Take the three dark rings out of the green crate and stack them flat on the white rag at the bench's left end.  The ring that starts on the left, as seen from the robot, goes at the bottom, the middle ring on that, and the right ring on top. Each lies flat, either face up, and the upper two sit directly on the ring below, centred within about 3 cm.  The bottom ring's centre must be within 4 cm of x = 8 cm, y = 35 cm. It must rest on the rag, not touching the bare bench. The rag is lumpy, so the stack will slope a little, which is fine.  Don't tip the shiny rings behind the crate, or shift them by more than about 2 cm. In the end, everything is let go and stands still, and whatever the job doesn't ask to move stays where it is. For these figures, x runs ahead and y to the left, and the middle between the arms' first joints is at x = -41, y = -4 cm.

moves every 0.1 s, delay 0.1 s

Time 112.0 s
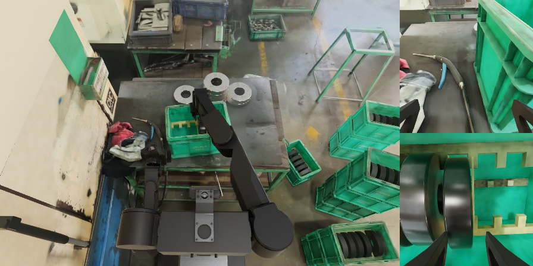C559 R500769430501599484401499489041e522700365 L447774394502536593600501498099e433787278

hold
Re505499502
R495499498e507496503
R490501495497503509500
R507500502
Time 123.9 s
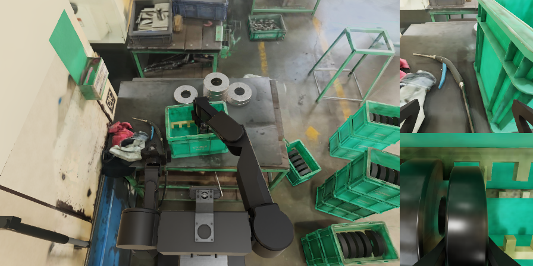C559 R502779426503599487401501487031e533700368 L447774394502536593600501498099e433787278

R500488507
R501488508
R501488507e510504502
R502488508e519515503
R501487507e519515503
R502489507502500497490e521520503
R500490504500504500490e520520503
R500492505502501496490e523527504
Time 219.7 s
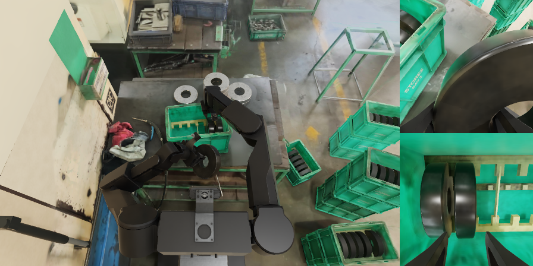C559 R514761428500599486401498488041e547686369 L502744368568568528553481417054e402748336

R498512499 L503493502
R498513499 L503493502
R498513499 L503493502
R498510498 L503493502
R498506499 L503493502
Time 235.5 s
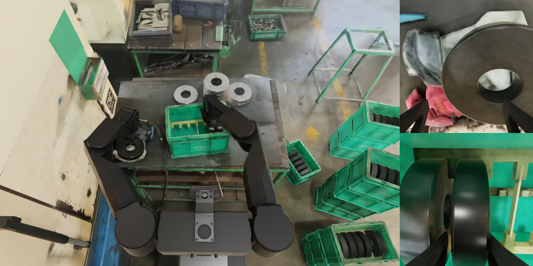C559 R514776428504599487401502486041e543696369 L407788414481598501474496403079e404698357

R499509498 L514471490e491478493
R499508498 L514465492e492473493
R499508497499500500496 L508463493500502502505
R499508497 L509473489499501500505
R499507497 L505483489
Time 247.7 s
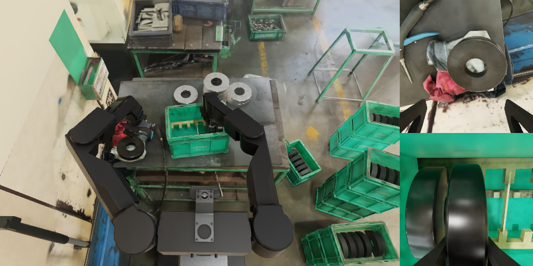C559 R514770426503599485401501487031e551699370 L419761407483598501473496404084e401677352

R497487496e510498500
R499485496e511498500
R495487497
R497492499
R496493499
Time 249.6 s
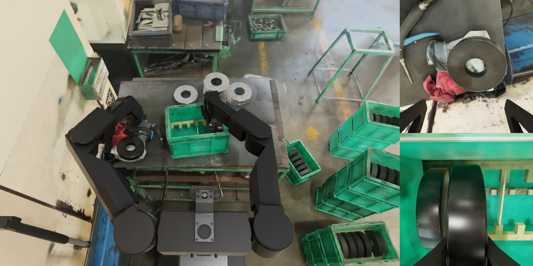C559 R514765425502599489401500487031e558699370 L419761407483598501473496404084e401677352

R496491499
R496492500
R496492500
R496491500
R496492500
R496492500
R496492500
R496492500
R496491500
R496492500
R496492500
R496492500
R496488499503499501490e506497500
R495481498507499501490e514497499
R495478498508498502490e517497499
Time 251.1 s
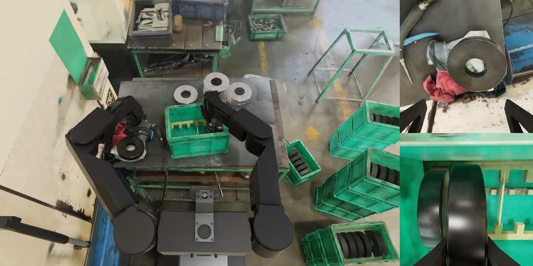C559 R514764424502600490401501487031e559699370 L419761407483598501473496404084e401677352

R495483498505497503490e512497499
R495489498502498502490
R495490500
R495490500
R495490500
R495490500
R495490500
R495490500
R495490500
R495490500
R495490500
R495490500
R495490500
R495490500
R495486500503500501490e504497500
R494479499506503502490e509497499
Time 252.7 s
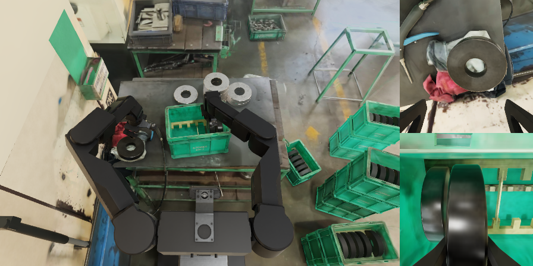C559 R514761424501600494401500488031e563698369 L419761407483598501473496404084e401677352

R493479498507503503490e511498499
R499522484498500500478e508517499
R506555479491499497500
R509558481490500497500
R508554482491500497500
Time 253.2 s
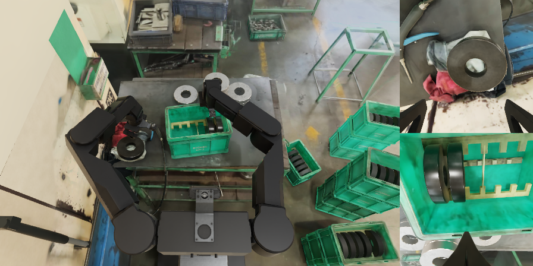C559 R510740428495599509401496491000e565691369 L419761407483598501473496404084e401677352

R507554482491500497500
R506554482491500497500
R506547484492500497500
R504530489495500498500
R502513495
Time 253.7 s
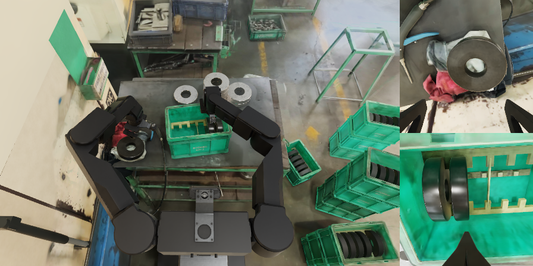C559 R512751425497600503400497491000e565696369 L419761407483598501473496404084e401677352

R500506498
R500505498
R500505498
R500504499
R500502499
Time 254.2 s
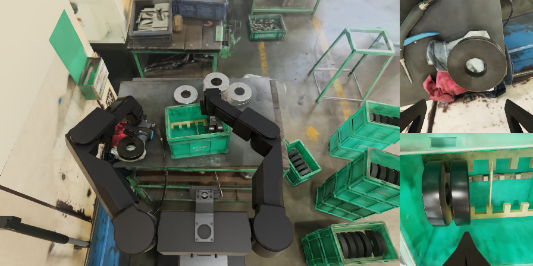C559 R512753424498600502400498491000e566697369 L419761407483598501473496404084e401677352

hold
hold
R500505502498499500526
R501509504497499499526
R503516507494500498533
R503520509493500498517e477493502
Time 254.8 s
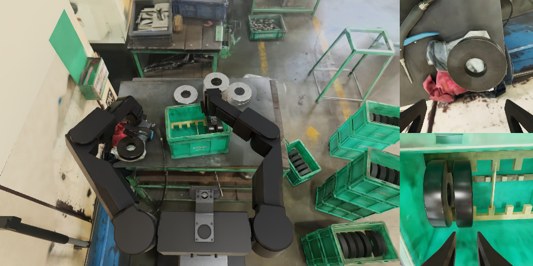C559 R514755425499600500401499489026e565698369 L419761407483598501473496404084e401677352

R497518507494500499509e473490502
R499508510498499496506
R497499510499501499505
R496498508499501500500
R495500505e482490500
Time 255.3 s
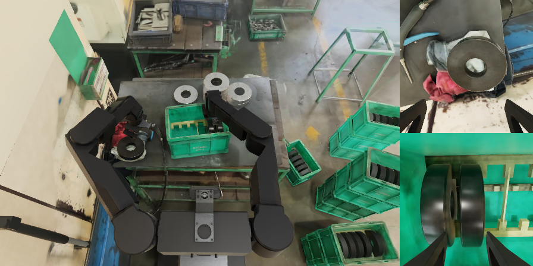C559 R516765427501599490401500487042e558699370 L419761407483598501473496404084e401677352

R494501504498500500500e481489500
R498497507501499496500
R496493509502501499500
R496494507
R496493506e487490500
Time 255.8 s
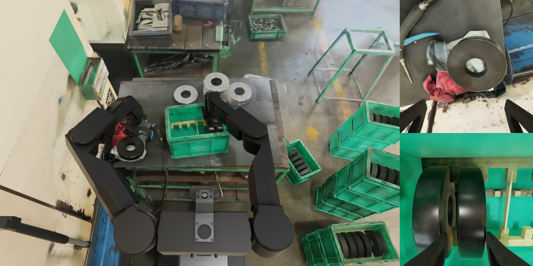C559 R515770426502599485401500486043e553698370 L419761407483598501473496404084e401677352

R496494505e488490500
R498489507
R496486508
R495486508
R495486508
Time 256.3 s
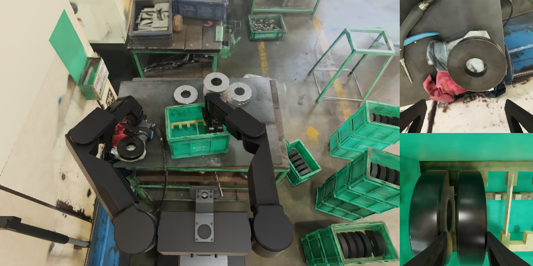C559 R515771425502599483401499487043e552697370 L419761407483598501473496404084e401677352

R495490506
R497495502
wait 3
R499502499
R499505499
R498509499
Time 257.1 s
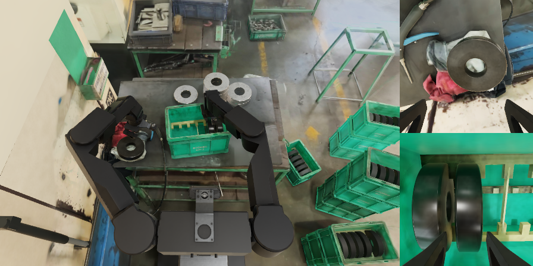C559 R514768427502599486401500487043e550696370 L419761407483598501473496404084e401677352

R498513498e490503500
R498516498e489504499
R502516498
R502516498
R502516497
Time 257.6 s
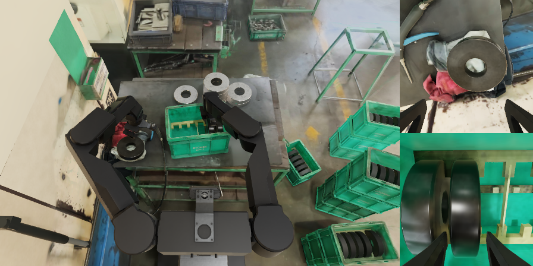C559 R513771428502599487401500487043e548696370 L419761407483598501473496404084e401677352

R502518495
R501519494
R500518494e492507499
R500517495e491506499
R502512496
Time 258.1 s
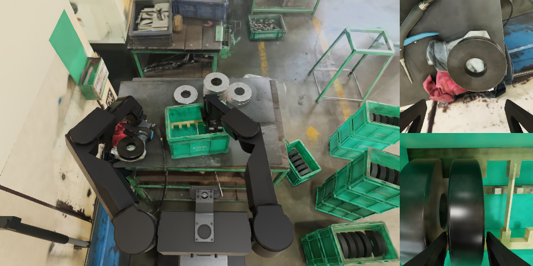C559 R514775428501599487401499487043e547697370 L419761407483598501473496404084e401677352

R501509498
R501511497
R501511497498500500493
R501511495498500500493
R500511495
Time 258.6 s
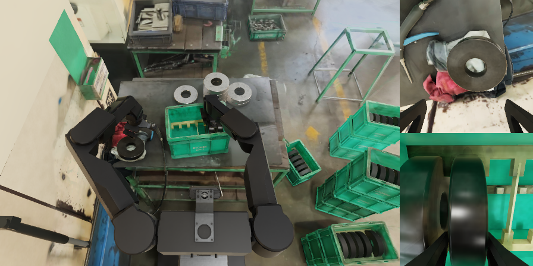C559 R514776428502599488401500486038e545698369 L419761407483598501473496404084e401677352

R500511494
R500511494
R500511494
R500508495
R500504498
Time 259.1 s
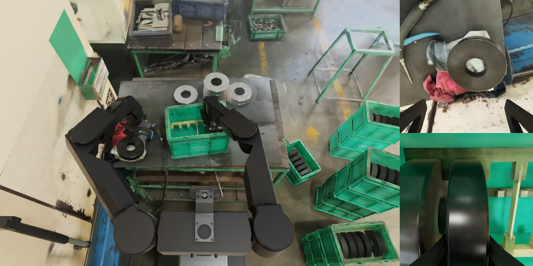C559 R514778427502599487401500487036e545699369 L419761407483598501473496404084e401677352

hold
hold
hold
R500500500500500500464
R500500500500500500464
R500500500500500500470
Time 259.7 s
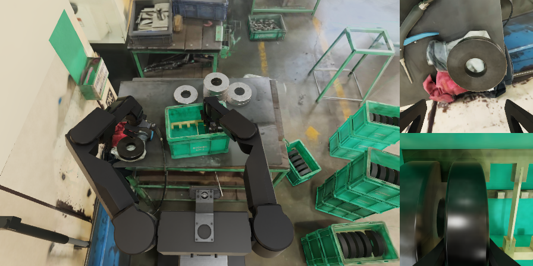C559 R514779427502599486401500486031e545700369 L419761407483598501473496404084e401677352

R500500500500500500470
R500500500500500500470
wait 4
R500500499e502503500
R499500499e508510500
R501501500e515517500
R501500500e514515500
R500501499499501503490e510509500
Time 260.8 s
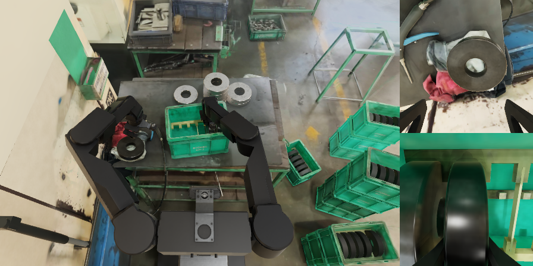C559 R514779427504599487401502486032e547702369 L419761407483598501473496404084e401677352

hold
hold
hold
hold
hold
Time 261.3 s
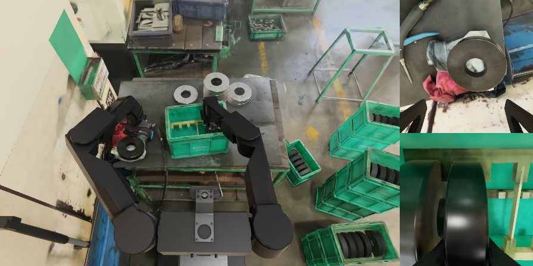C559 R514779427503599487401501486031e548704369 L419761407483598501473496404084e401677352

hold
hold
hold
hold
hold
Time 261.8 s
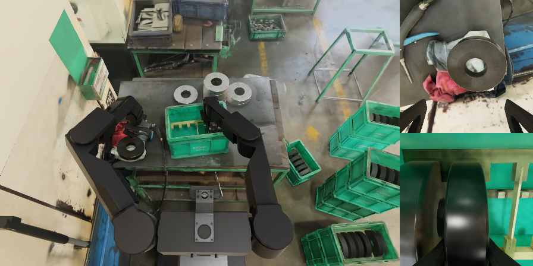C559 R514779427502599486401500487031e549704369 L419761407483598501473496404084e401677352

R499496501e500498500
R498489504501500500490e500494500
R497485507503500501490e500492501
R498486507e499491501
R498488506
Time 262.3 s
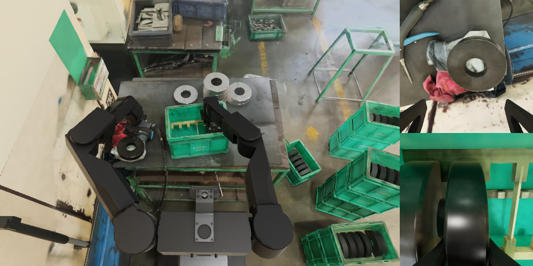C559 R514779427502599486401500487031e549705369 L419761407483598501473496404084e401677352

R498489504
R498489504
R498489504
R497489504
R498489504
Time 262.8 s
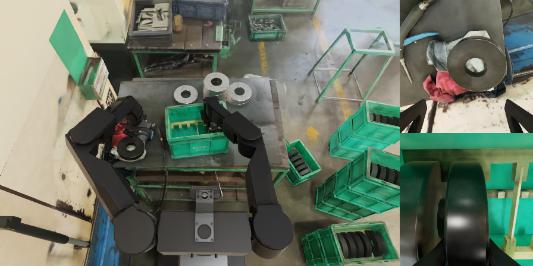C559 R514779427501599486401500487031e549704369 L419761407483598501473496404084e401677352

R498490505
R498490505
R499490505
R500490506
R499490505
R500491506
R501491506
R501491505
R501491505
R500491505
R499492505
R501492505
R501492504
R501492504
R499492504
R498492504
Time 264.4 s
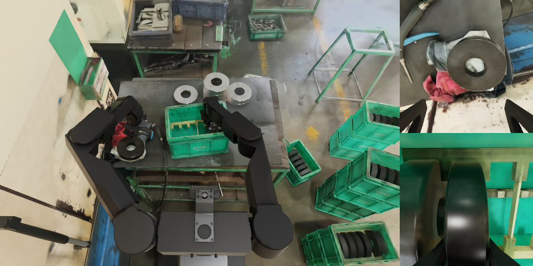C559 R514779427501599487401500487031e549704369 L419761407483598501473496404084e401677352

R499492504
R500492504
R501492504
R501492504
R501492504
R500493504
R502490503500501499490e501496500
R504486502499501499490e505497500
R504484502e507497500
R502489502e505497500
R501491501e503497500
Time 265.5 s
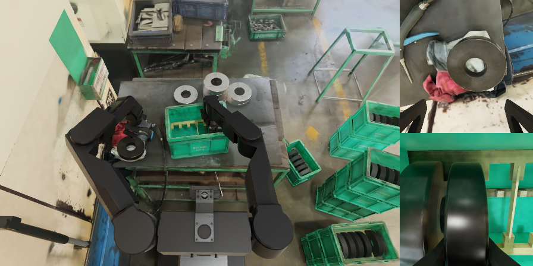C559 R514777427502599486401501487031e550704369 L419761407483598501473496404084e401677352

R501491501
R500492503
R501493503
R501492503
R501492503
R501492503
R500492503
R500492503
R500492503
R500492503
R500492503
R500492503
R500490503500500500490e501497500
R500484503e502497500
R499484503499501501490e503498500
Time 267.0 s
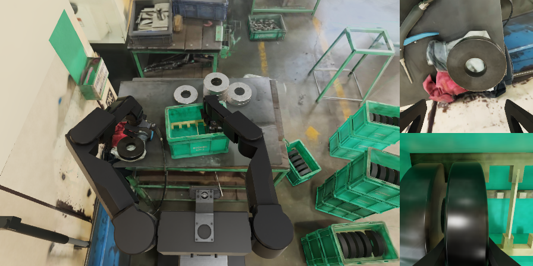C559 R514775427503599485401501486031e550704370 L419761407483598501473496404084e401677352

R499488502e502498500
R499493502
R500495502
R499495502
R500495502
R500495502
R500495502
R500495502
R500495502
R500495502
R500495502
R501495502
R501495502
R500495502
R499495502
R499492500502500500490e507498500
R500487497505500501490e520498500
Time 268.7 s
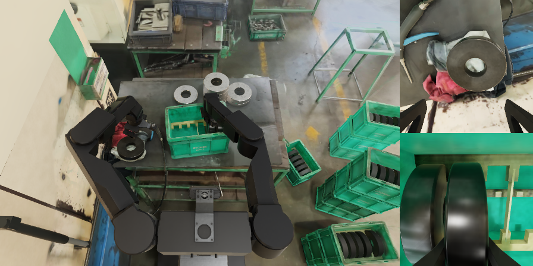C559 R514773427503599484401501487031e552704370 L419761407483598501473496404084e401677352

R499484495505498502490e525498500
R499487496503498502490e517498500
R497491499
R497493501
R498493501
